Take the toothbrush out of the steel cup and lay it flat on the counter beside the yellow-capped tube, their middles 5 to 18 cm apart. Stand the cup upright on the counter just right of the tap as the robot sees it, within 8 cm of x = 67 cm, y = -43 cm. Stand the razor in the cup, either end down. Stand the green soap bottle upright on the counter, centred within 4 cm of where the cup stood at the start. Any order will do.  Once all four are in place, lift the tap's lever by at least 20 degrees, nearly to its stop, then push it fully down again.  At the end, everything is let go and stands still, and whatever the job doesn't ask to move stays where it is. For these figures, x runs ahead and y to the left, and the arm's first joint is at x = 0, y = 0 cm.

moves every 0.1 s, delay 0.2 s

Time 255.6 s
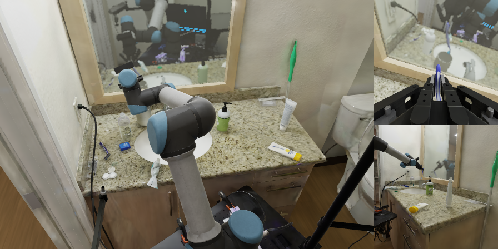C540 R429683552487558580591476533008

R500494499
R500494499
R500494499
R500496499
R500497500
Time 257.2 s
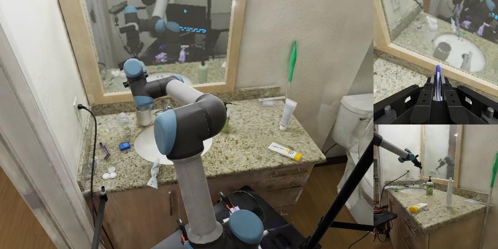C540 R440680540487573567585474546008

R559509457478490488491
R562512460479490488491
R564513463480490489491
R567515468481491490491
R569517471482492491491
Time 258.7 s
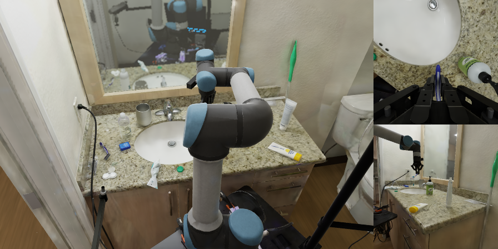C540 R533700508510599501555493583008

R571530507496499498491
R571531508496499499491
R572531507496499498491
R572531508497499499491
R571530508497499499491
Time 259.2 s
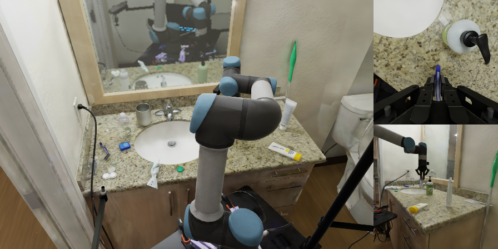C540 R565712511513599496553496585008

R571531508496499499491
R571531508496499498491
R571531508496499498491
R560535507497499499491
R549538506
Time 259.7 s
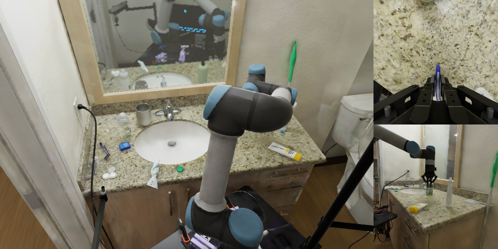C540 R597724515516598492552499586008

R530538504
R519534502499499500491
R508527500
R504524499
R501518499
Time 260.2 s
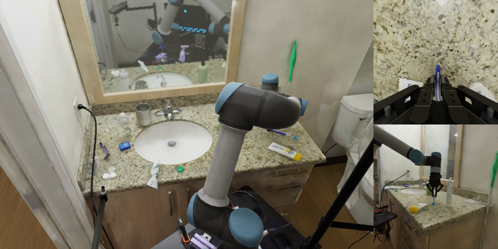C540 R611738517517598491550499586008

R501516498
R500512498
R500510498
R500508498
R500507498
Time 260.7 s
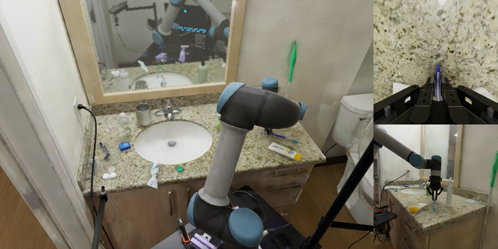C540 R612742517517598491550499586008

R500507498499500500531
R499507498499500500531
R499507498499500500531
R499505499499500500521
R500503500500500500510
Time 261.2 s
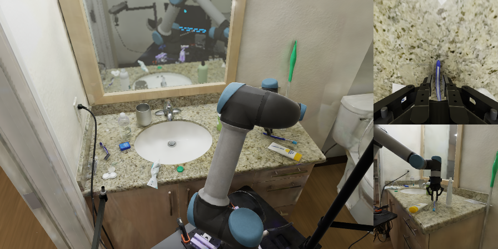C540 R612743516517598491550500586030

R499501500
hold
hold
hold
hold
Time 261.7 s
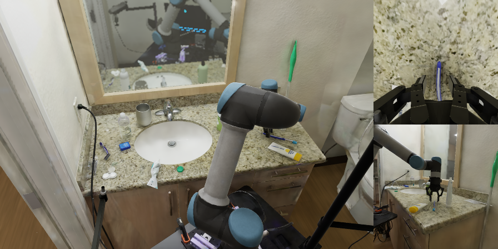C540 R612744516517598490550500586040

R500491500
R500482500
R500462500
R501447501
R501431501
R501426502
R489427506
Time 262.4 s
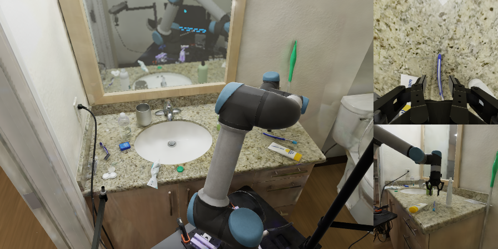C540 R611724516516598490550500586040

R477433510
R455450517501501501500
R443462522
R434471525502501502500
R435472525
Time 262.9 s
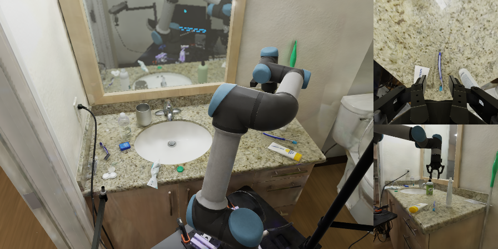C540 R598701521515598490551501586040

R433478523503500502500
R431484522504501503500
R428492520505501504500
R428495519505502505500
R427500517505501506500
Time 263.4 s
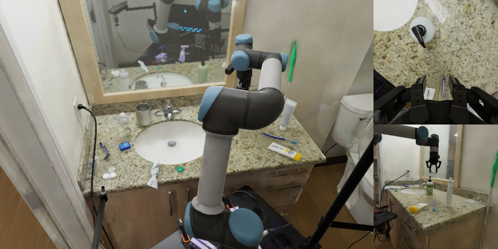C540 R567692531512599495552498585040

R427502516506502506500
R427506515506502506500
R427509515506502506500
R427512513506502507500
R426513513507502507500
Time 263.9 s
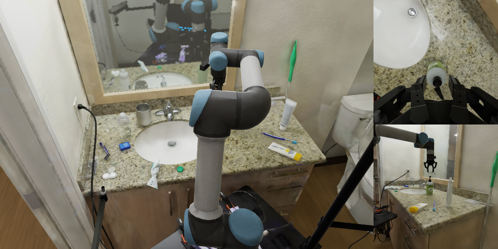C540 R534693538502600504555495584040

R427514511507502508500
R427516511507502508500
R427517510507502508500
R427518511507502507500
R427519510507502507500
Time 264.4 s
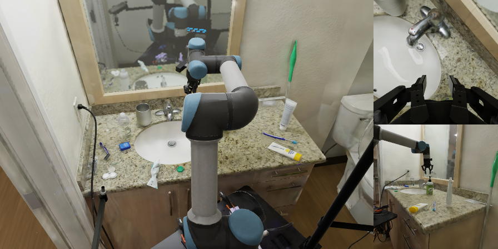C540 R500699543491598516558492581040

R427520510507502508500
R427520509507502508500
R428520509507502508500
R433519508506502507500
R438518508506502507500
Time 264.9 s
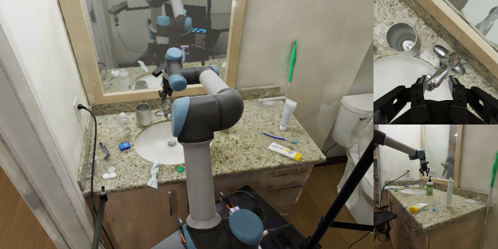C540 R467706548480594528562490578040

R454513506505502505500
R467509505504501504500
R485504503
R493502502
hold
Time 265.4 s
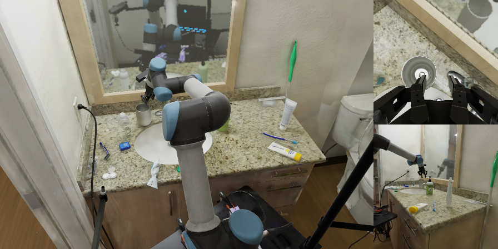C540 R448712550474590535564490576040

hold
R498509503
R498517504
R497525505
R497527505
R497525504
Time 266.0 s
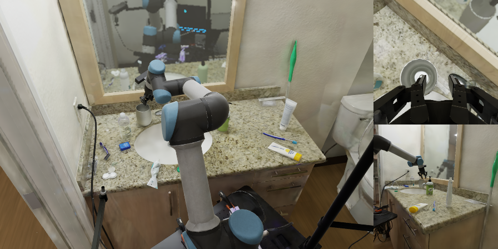C540 R447716551474590535564489576040

R498521503
R498516501
R499514501
R499509500
R500506500
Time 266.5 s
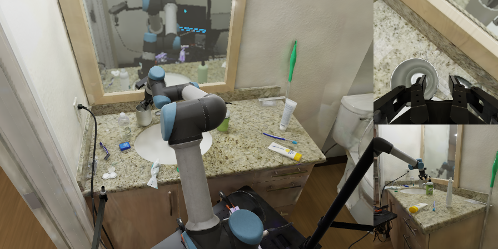C540 R446724553473590535564489576040

R500504500499500499460
R500504500499500499460
R500503500499500500461
R500501500500500500476
R500501500500500500490
